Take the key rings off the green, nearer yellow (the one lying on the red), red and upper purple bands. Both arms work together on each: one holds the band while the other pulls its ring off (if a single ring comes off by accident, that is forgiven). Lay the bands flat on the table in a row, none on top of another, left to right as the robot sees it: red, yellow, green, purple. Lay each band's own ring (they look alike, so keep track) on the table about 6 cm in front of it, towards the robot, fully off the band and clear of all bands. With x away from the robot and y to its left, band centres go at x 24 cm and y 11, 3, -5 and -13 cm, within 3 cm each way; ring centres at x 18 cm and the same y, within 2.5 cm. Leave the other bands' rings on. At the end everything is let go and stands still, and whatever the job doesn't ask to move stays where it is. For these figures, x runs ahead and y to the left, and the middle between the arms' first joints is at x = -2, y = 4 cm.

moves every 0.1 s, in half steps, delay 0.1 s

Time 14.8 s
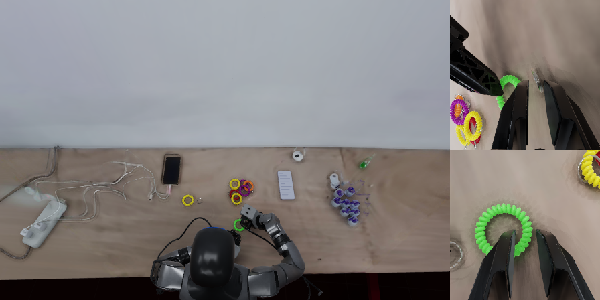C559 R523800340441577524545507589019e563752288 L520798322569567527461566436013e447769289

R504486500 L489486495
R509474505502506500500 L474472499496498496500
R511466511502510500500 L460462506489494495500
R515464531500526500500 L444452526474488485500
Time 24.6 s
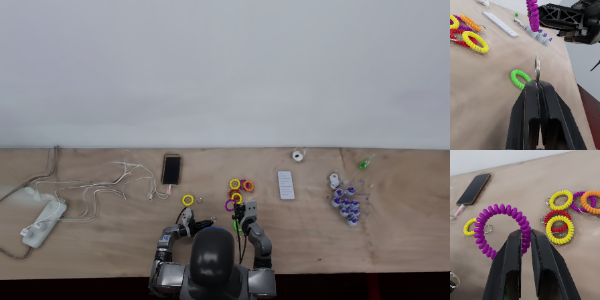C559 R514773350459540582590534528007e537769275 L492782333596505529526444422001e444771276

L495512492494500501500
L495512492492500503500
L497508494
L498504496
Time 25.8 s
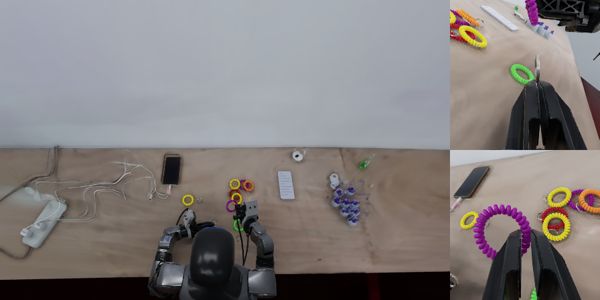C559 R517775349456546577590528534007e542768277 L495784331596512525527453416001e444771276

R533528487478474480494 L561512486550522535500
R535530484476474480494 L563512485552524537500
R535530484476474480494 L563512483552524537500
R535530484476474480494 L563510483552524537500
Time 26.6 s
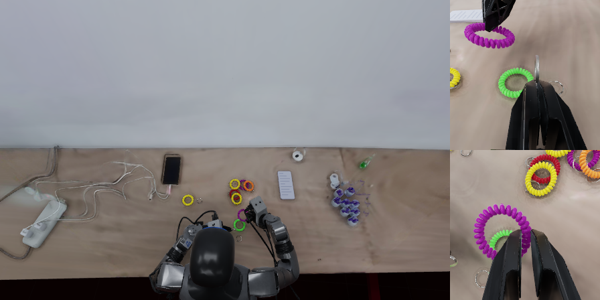C559 R528784344451574547581518556007e561756285 L513787326591539515511512401001e447771282

R541526492480476478494e535444525 L561512484550524537500
R544524493480476478494 L561512484550522537500
R541526490480476478494 L559514486550522537500
R541526490480476480494 L559514486552522537500
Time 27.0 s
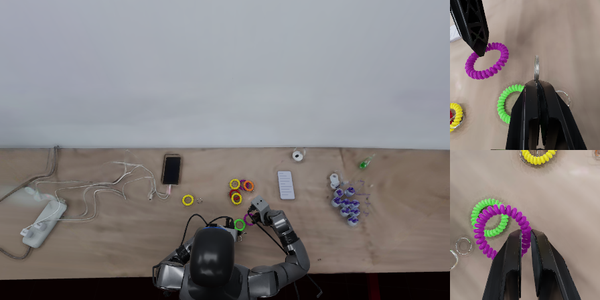C559 R535789341456586526571516568007e567746290 L525790324582555516489543410001e452771289

R545526491482478478494 L557514488552522539500
R546526495484480478494 L551520489548520537500
R544528495486480477494 L547522491546518535500
R536532500490486483494 L538530496533512525500
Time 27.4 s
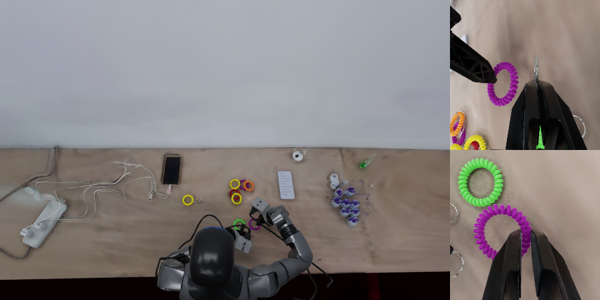C559 R540794338463592511563516576007e567741294 L533792321574564522470560426001e459770294

R528536503495492488494 L530536501524508518500
R519528508 L519532506515504509500
R509518513 L517520506510504503500
R510506515504504500494 L511506507508502499500
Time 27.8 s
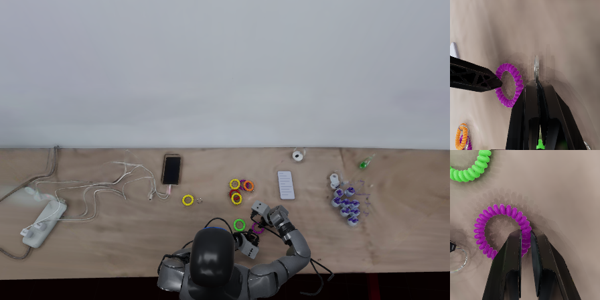C559 R543800337468595504558517580007e566742296 L537798321568569526461564434001e463770295

R507500513504506500494 L510498503
R509494513504506500514 L508494501504502500514
R509494511504506498513 L508494501504502500514
R509494511504506498510 L508494501504502500510
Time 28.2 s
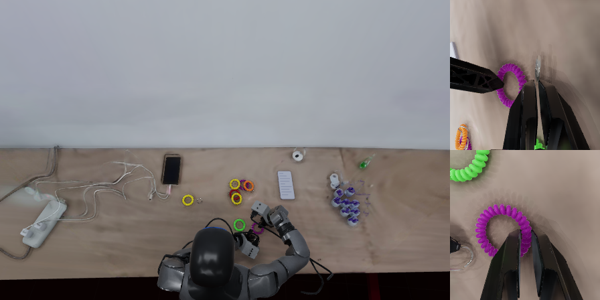C559 R543801337467594503557518580013e566742296 L537799321568568527461565435008e464770295

R511496513506506497500 L508494501
R511496511504506498500 L504494504
R509496509504506500500 L502496504
R505496506
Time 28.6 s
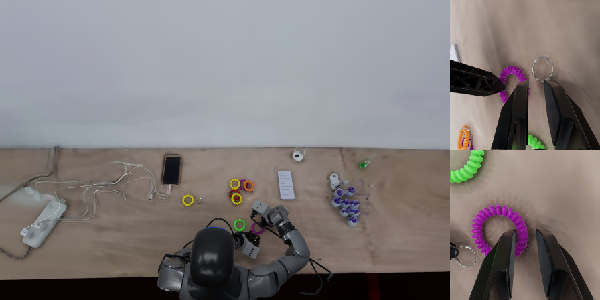C559 R544801338468595505559516579018e566742296 L538799321568568527460566436014e464770295

R500496504
R500490504 L496492498
R502486502 L489486495
R502474500 L476472496494496497500
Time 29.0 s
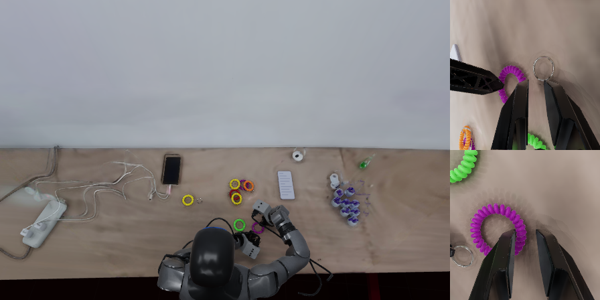C559 R545800338469595506561515578018e566742295 L538797321568568527460566437014e463770295

R500462502 L464466498489492493500
R496460502 L449462509476484484500
R492464503 L442460518466478477500
R487472507502508504500 L436462527455472470500
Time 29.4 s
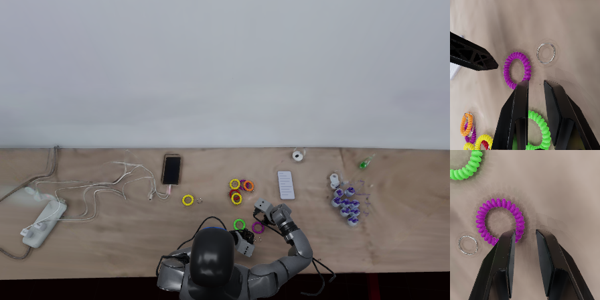C559 R546796338469595506561514578018e567740295 L531793322570567526466563430014e459770294

R481476514507518505500 L435460529451470469500
R470480525513536507500 L433460533448470467500
R459484530517546508500 L433460533448470467500
R455486535517556510500 L431462535448468467500
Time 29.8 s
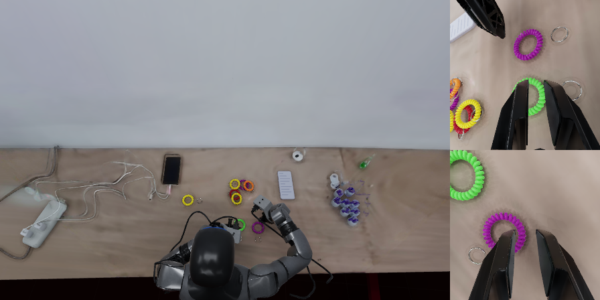C559 R541793342469593517573512567018e565743296 L519786328577560520493540409014e451770290

R460484538519558510500 L429462533448468467500
R464484540519560510500 L427464534448468467500
R468486540521560508500 L427464532448468467500
R472490539521560506500 L427466532448470467500
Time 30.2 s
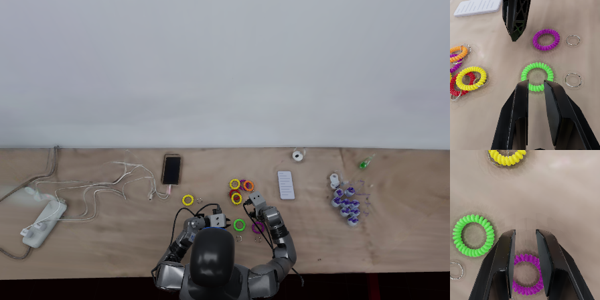C559 R534792347472589535590511543018e556753296 L509781334583552519513515402014e449770289

R467492536519558508500 L427468532448470467500
R461494532519554510500 L431470531449470469500
R467496532519554506500 L433468531451470471500
R483494528516542500500 L446476522462478478500
